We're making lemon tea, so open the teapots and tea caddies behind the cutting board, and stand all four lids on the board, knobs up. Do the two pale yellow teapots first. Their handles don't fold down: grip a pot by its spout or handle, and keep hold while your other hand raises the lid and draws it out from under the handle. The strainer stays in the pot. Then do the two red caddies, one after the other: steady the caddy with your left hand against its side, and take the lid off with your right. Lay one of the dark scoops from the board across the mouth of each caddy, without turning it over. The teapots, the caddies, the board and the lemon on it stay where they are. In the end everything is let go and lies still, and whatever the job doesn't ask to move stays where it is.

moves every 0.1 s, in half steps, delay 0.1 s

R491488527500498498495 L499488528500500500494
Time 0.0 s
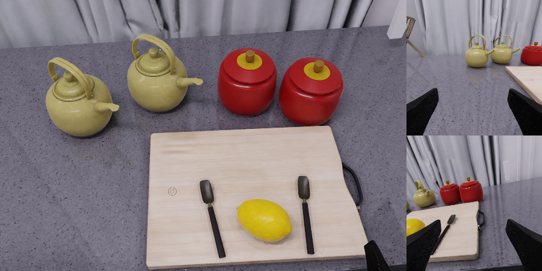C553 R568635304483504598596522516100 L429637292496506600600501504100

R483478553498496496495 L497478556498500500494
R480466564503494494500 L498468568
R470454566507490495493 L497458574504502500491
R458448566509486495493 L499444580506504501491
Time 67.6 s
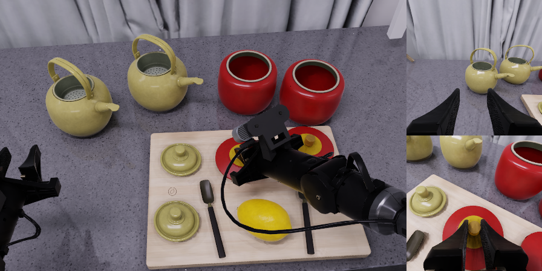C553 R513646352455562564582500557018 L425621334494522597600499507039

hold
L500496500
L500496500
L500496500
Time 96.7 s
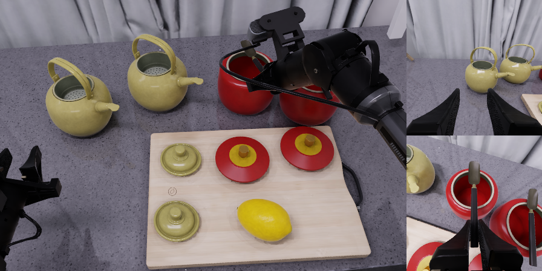C553 R526627380478578558593497538011 L425621334494522597600499507039

R481440534519496516491
R479438532519496516491
R477438528519496516491
R476440526519496516491
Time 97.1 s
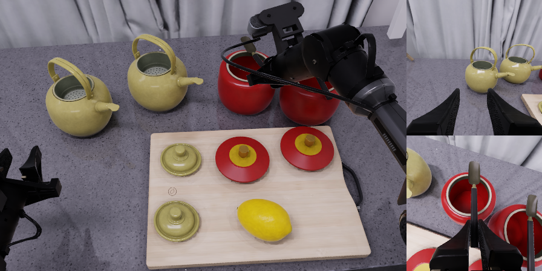C553 R527628385478579558592497539011 L425621334494522597600499507039

R474438526521496516491
R474438526521496516491
R474438526521498514491
R476436524519498514491
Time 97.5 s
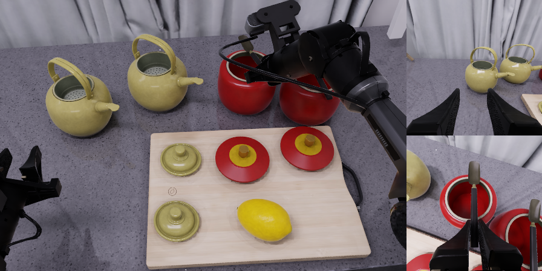C553 R526629387478579558592497539011 L425621334494522597600499507039

R476432518519498516491
R477432512521496516491
R479430510521496516491
R479430510521496516491
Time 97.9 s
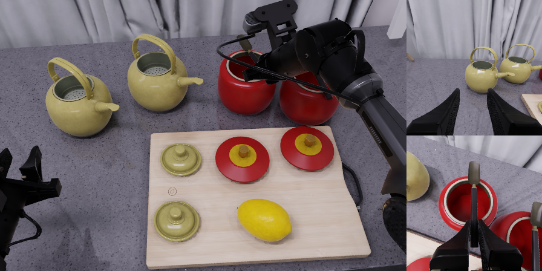C553 R525630388478579557592497539011 L425621334494522597600499507039

R479428510521498516491
R483434510521498514491
R487446507517498510491
R491466505511498507491
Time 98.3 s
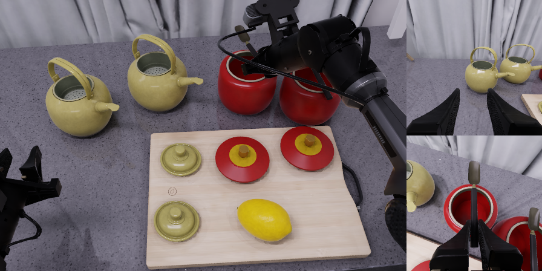C553 R523623389474574562592500539011 L425621334494522597600499507039

R496486502
hold
hold
hold
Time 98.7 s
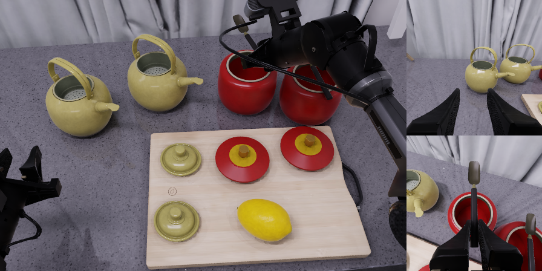C553 R523621390472572564592500540011 L425621334494522597600499507039

hold
R500516500496500498491
R500528502494500497491
R500540502492500495491
R500550502488500495491
R500546502490500495491
R500546500490500495491
R500542500492500495491
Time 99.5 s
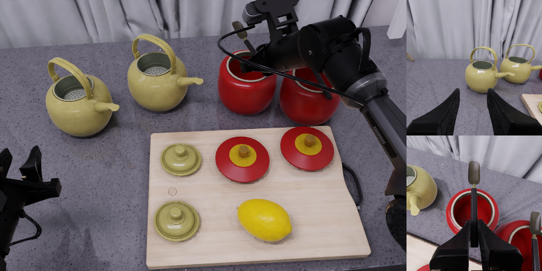C553 R523625390473574562592500540011 L425621334494522597600499507039

R498542500492500495491
R498534502494500497491
R498534500
R498534500
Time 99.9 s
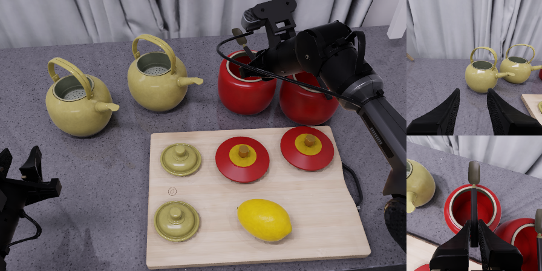C553 R523629390473575560592500540011 L425621334494522597600499507039

R498534500
R498532500
R498526500
R500520498
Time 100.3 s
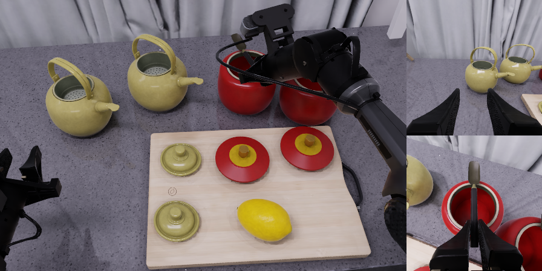C553 R523632390474576560592500540011 L425621334494522597600499507039

R498514498
R498512498
R500510498
R498510498
R498508498
R498508498
R498506498
R498506498
R500506500
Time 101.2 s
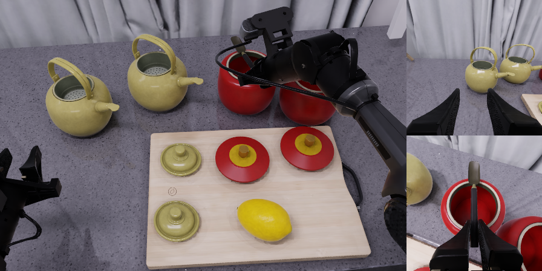C553 R522633390474576559592500540011 L425621334494522597600499507039

R500504500
R502504500
hold
hold
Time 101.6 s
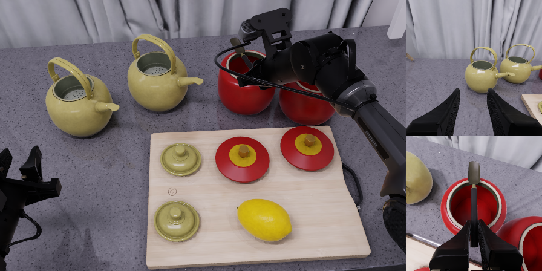C553 R522634390474576559592500540011 L425621334494522597600499507039

hold
R502500498498500498517
R502500498498500500517
R500498500500500500513
hold
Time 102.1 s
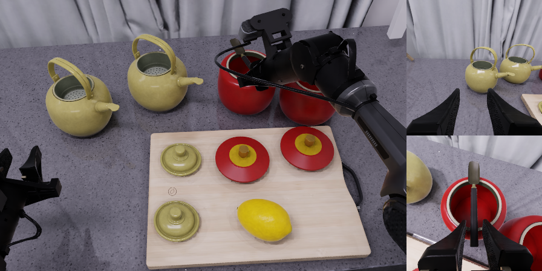C553 R522634390474577559592500540025 L425621334494522597600499507039

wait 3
R500486498
R502474496
R505458492
R505448488
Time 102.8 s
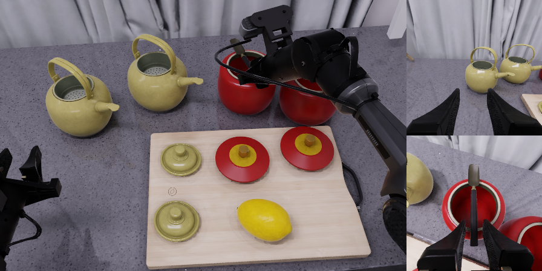C553 R522631389474576559592500540026 L425621334494522597600499507039

R515436467504500502500
R523426448508500503500
R533414425516500505500
R540410413519500508500
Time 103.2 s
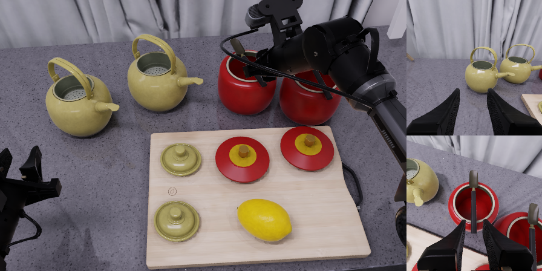C553 R525620382473575561591500540026 L425621334494522597600499507039

R529438442517500508500
R514468477512500505500
R504496500
R499512506
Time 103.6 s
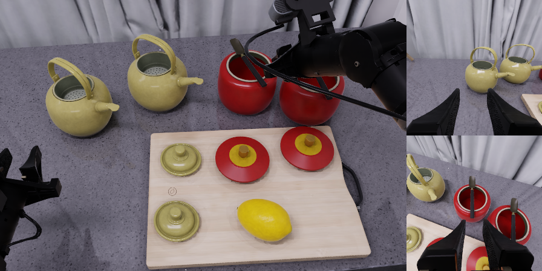C553 R529610374471569566592499540026 L425621334494522597600499507039

R499512508
R499510508
R499506506
R499506506
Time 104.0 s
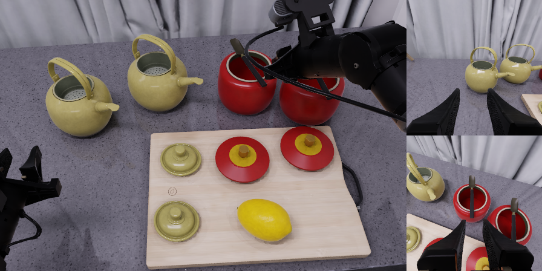C553 R529611374471569567592499540026 L425621334494522597600499507039

R500506504
R500506502
R500504502
hold
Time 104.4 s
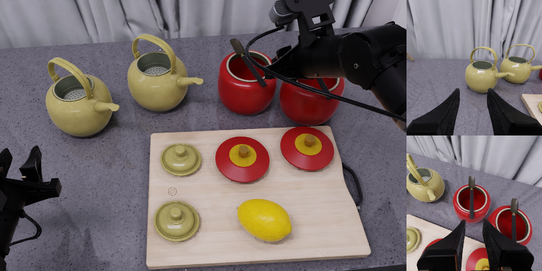C553 R529611375471569567592500540026 L425621334494522597600499507039

hold
hold
hold
hold
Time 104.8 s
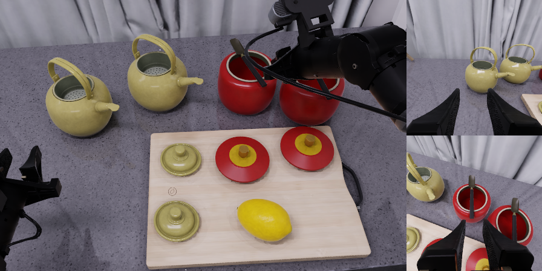C553 R529612375471569566592500540026 L425621334494522597600499507039

hold
hold
hold
hold
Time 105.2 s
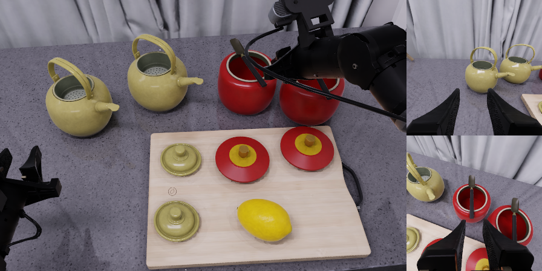C553 R529612375471569566592500540026 L425621334494522597600499507039

hold
hold
hold
hold
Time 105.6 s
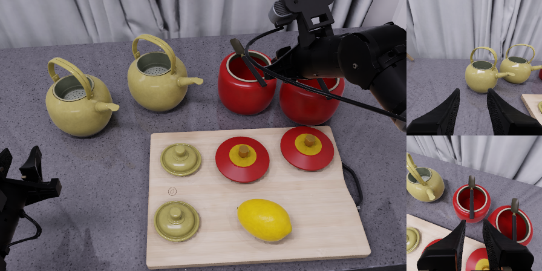C553 R529612375471569567592500540026 L425621334494522597600499507039

hold
hold
hold
hold
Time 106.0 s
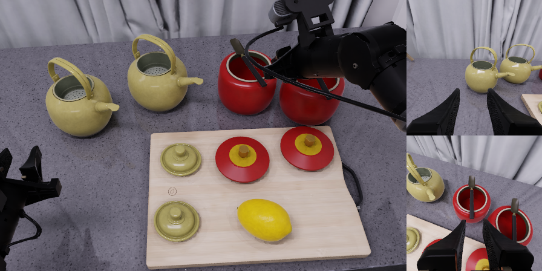C553 R529611375471569567592500540026 L425621334494522597600499507039

done
